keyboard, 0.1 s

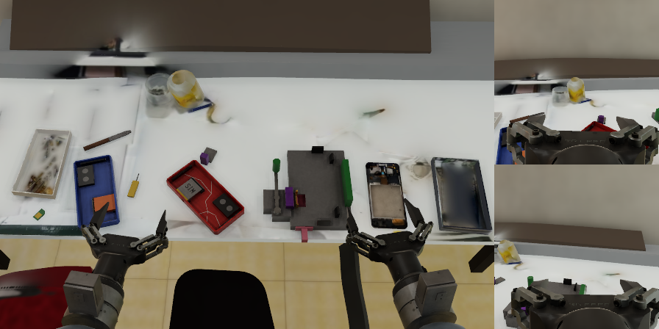R 230 798 434, -15 24 96, 99 -1 16, 103. L -198 806 432, 14 26 96, 99 1 -15, 103. Camera 965, 0 84 54, 100 0 0

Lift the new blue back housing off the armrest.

L> a7 f9 w2 k1 q1
